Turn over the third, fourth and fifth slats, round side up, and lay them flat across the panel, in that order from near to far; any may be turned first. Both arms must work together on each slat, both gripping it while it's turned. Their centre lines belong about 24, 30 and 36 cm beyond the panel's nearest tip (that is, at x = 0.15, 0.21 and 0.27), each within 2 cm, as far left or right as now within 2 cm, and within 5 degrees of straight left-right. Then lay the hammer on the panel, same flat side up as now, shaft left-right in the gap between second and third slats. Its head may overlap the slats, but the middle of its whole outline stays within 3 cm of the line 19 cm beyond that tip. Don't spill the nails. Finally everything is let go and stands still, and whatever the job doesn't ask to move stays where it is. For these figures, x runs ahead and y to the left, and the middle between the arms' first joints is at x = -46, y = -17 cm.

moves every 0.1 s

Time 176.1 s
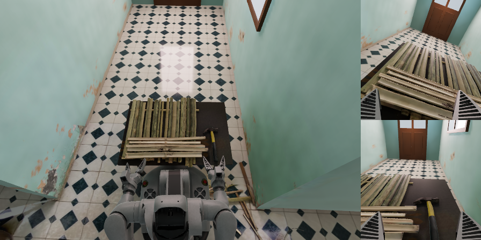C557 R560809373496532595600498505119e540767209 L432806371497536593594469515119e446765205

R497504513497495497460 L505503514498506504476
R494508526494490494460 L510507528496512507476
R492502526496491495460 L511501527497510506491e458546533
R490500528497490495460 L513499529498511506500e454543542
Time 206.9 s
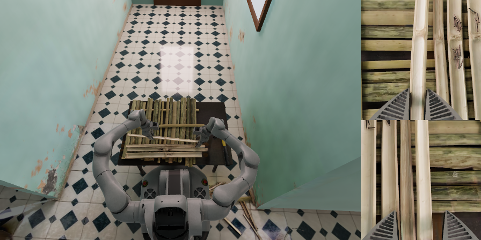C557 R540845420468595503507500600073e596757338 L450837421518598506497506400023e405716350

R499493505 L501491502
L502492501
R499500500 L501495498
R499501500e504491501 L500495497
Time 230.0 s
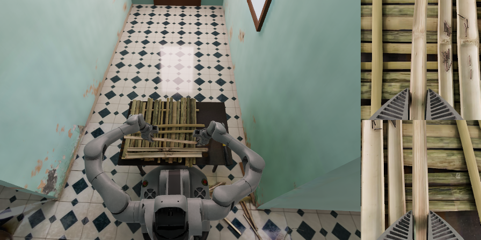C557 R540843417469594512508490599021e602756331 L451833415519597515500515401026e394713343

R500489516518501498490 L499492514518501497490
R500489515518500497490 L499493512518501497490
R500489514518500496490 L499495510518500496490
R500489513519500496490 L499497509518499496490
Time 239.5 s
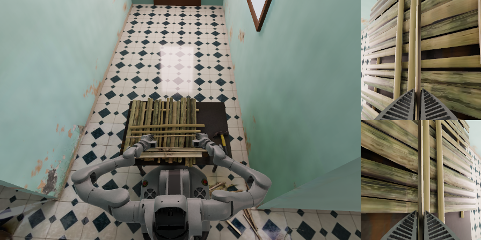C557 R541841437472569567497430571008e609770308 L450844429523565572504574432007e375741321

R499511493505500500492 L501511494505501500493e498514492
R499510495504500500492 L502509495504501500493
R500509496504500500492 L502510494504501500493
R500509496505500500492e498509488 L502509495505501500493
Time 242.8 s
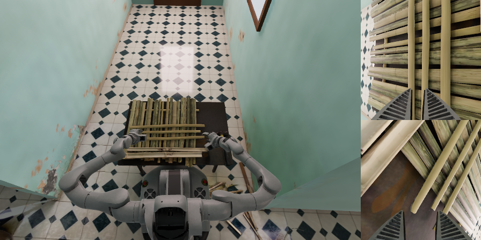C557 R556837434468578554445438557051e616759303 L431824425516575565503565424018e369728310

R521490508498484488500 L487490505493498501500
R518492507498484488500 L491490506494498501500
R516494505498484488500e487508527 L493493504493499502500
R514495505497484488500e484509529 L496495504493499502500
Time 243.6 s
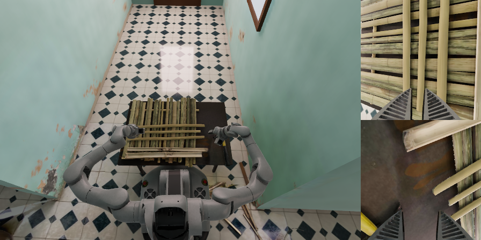C557 R568834438478591536410467528054e607760323 L425820426510585551504551414018e372726318

R504497502499491493500
R502497503499491493500 Le500506499
R505502501498489491500 Le500506499
R502499502498490493500 L501507496
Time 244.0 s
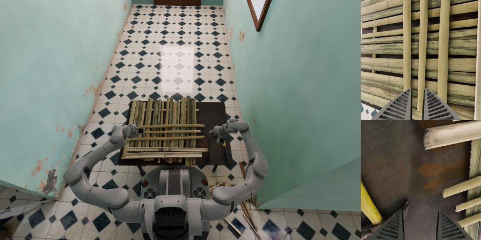C557 R570835439484594532404478516054e602758330 L425821426510586551504551414018e372727318

R500499502498488492500
R501501501497485489500 L500497502
R498501501497483489500 L500497501
R496500502497483489500
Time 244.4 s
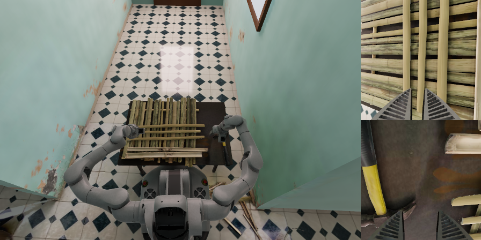C557 R571837439494596526400494496054e595756339 L426820426510585551504551414018e372727318

R495499501498490494500e491488513
R494497501499497499500e500491504
R500494504
R500497502
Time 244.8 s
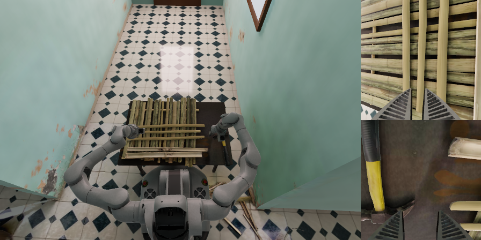C557 R569836439495597524401498490054e593753341 L426820426510585551504551414018e372727318

hold
hold
R509500496
R518500492
R522502489
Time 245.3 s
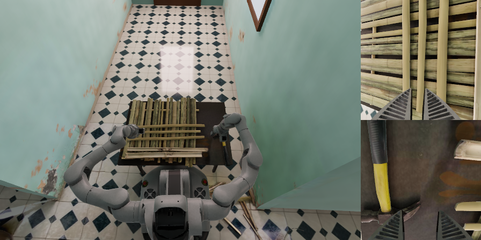C557 R572836438495597524400497491054e595752340 L426820426510585551504551414018e372727318

R522504488e518491486
R522506488e518490486
R525498496
R523505493
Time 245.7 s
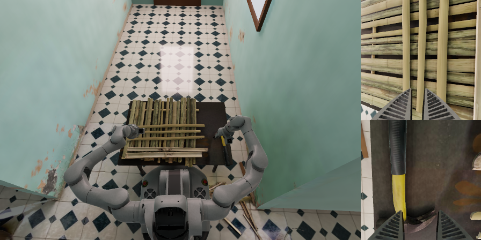C557 R582838434495597524400497490054e602750335 L426820426510585551504551414018e372727318

R522512490
R519517489
R516517490500501500500e510497488
R513515491e509496490
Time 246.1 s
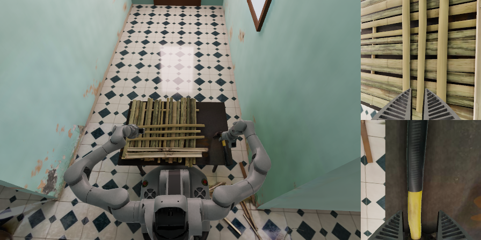C557 R590845429496597523400498491054e605750330 L426820426510585551504551414018e372727318

R508501501
R503504502501500500492
R500509500500500500492
R500511498
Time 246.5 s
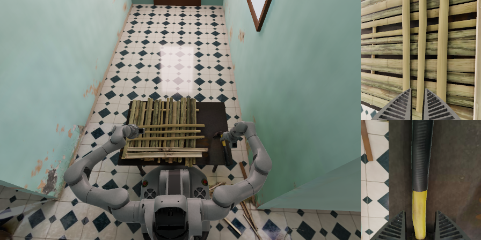C557 R591846430495597525400497492046e606750329 L426820426510585551504551414018e372727318

R500510498
R499509498
R499508498e501496501
R499508498e501495501
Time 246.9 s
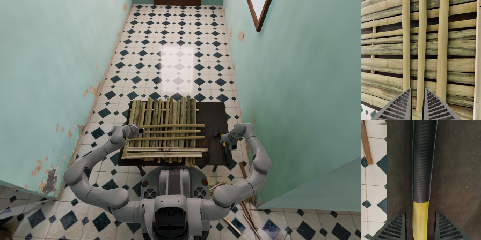C557 R591851429496597523400498491046e606750329 L426820426510585551504551414018e372727318

R499499506
R499501504
R500502501
hold
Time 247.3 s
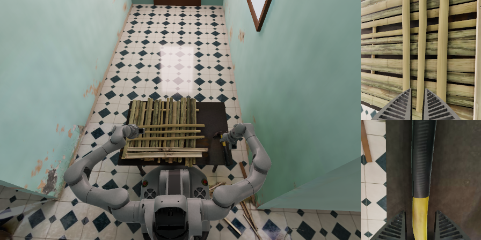C557 R591851430495597525400497492046e606749329 L426820426510585551504551414018e372727318

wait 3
R499501499500500500488
R500500499500500500488
R500500499500500500469
R500500499500500500474
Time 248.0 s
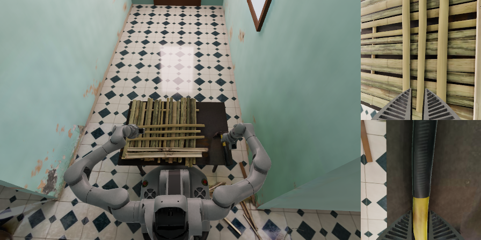C557 R591851430496597525400498492024e606750329 L426820426510585551504551414018e372727318

R499500499500500500484
R499500499500500500484
R499500500499500500484
R499493500
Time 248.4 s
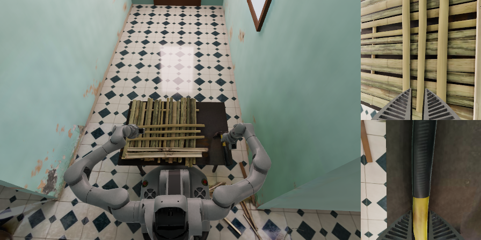C557 R591851430496597524400498492024e606749329 L426820426510585551504551414018e372727318

R499486500
R498473501
R497463504502502500490
R489465505502506500490
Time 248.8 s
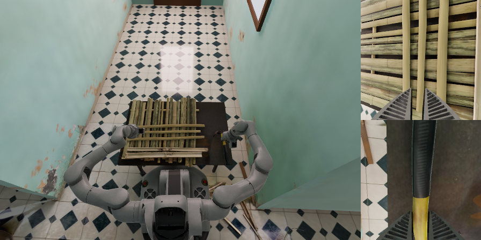C557 R589842429496597523400497494024e607746329 L426820426510585551504551414018e372727318

R484471503501509499490
R475479503502513499490e505492495
R470484505502517499490e505495494
R481487505502512500490
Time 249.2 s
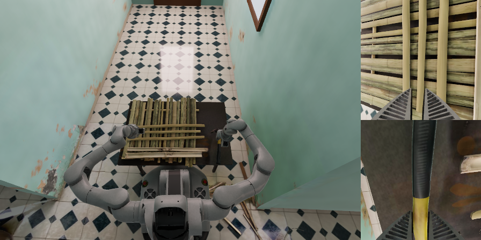C557 R580835428501597524401498513024e609745328 L426820426510585551504551414018e372727318

R479492505502512500490
R471497501501517499490
R476499500501511499490
R476499500501511500490
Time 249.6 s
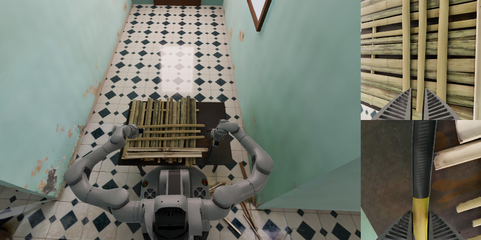C557 R572834428506597524405498531024e608746328 L426820426510585551504551414018e372727318

R471499499501516500490
R475500499501511500490
R474499500500511500490
R469498500500516499490e486498518
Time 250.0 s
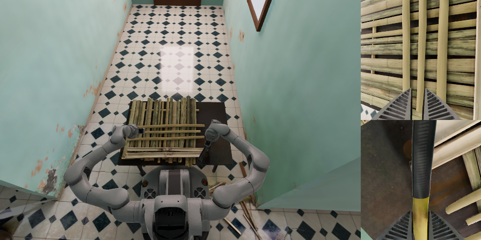C557 R563835426512597522413499549024e605748332 L426820426510585551504551414018e372727318

R473498500501511500490e490493515
R474492504502511500490
R468491506502516500490
R473496502501511500490
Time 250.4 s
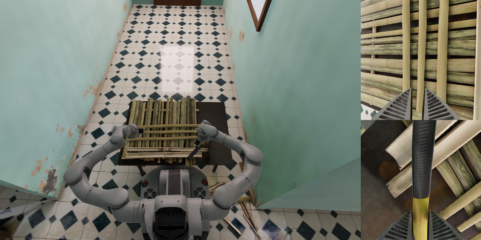C557 R554836424515597519423500564024e599746338 L426820426510585551504551414018e372727318

R473492505502511500490
R468493503502516500490e473479528
R474491505503511500490
R473487511504511499490
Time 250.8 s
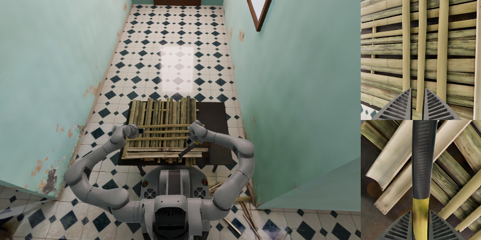C557 R544835422519597517437499577024e590741347 L426820426510585551504551414018e372727318

R468493504502516499490
R474496501501511500490
R474494503502511500490
R469496502501516499490e457490520
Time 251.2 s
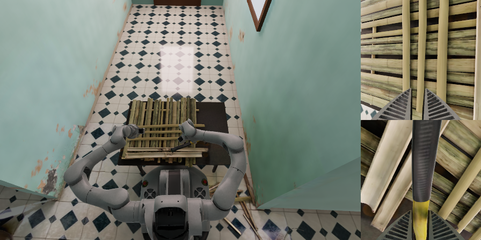C557 R534835420523597513454499589024e578739354 L426820426510585551504551414018e372727318

R475495502501511499490e466488516
R473494506503511500490
R469497503502516500490
R474500499501511500490
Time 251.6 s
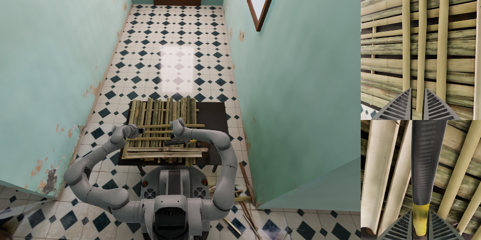C557 R525834420525596510470498595024e563738358 L426820426510585551504551414018e372727318

R475503498500510500490e463497506
R474505498500513500490e458497504
R473501501501511499490
R483500502501506499490
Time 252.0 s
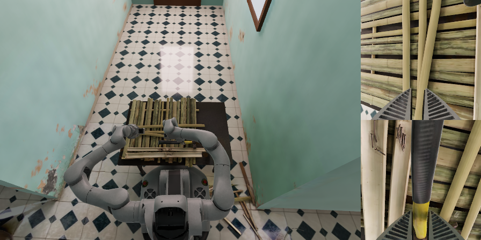C557 R516836418527596506485498599024e548739359 L426820426510585551504551414018e372727318

R488504499500505500490
R489506498500506500490e480498499
R488506497500505500490e479496499
R489500501501504500490
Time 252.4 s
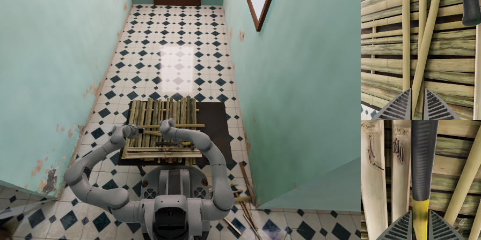C557 R512839416527596503493499600024e540739359 L426820426510585551504551414018e372727318

R492500503501503500490
R496501501
R497502499500502500490e491493499
R497503499e490492499
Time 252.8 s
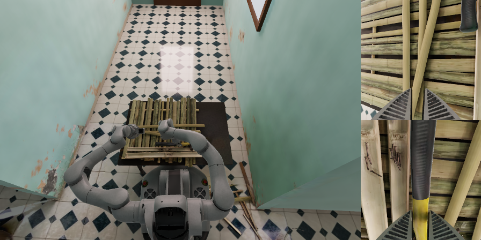C557 R510841415527596502496499600024e537739358 L426820426510585551504551414018e372727318

R494499503501501500490
R494500504
R497502502501501500490
R498502500
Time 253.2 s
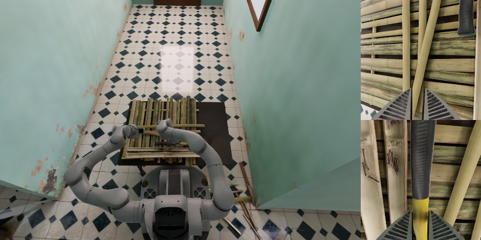C557 R509841416527596503497497600024e534739357 L426820426510585551504551414018e372727318

Re495495500
Re496494500
R499496502
R499496504
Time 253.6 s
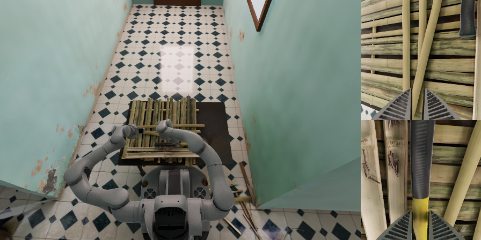C557 R509842416528596503498498600024e534738357 L426820426510585551504551414018e372727318

R500498501
hold
hold
hold
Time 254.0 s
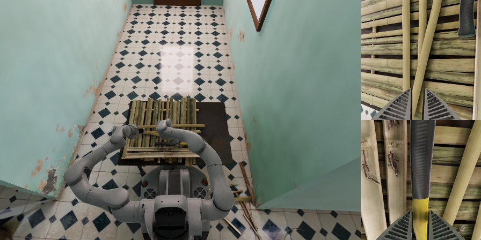C557 R508841416527596503498497600024e534738357 L426820426510585551504551414018e372727318

hold
hold
hold
R500502500
R500503500
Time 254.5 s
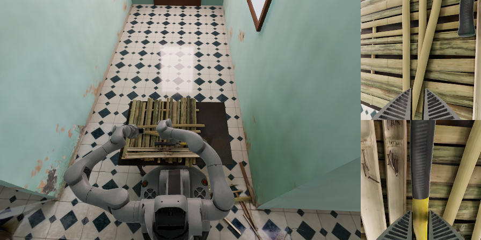C557 R509841416527596503498497600024e533738357 L426820426510585551504551414018e372727318

R500504500
R500505499
R500505499e495498499
R500506499e494497499
